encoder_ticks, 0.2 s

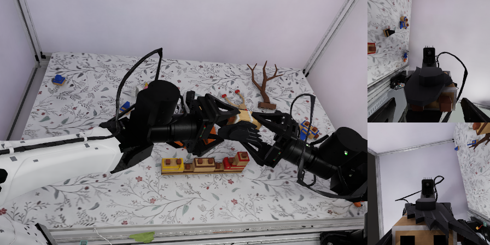R joints 61 76 31 46 0 101, 215 -48 262, 53 85 3, -14 12 -98, 74. L joints -50 82 49 22 28 -92, 214 11 272, 19 -97 -16, 13 -13 98, 85. Camera -122 206 699, 62 -18 -77, -10 -98 15
2739,2910,2399,2571,2045,3194,74,1474,2979,2601,2302,2365,1001,85

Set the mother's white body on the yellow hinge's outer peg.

2739,2910,2399,2571,2045,3194,61,1462,3010,2621,2323,2356,999,85
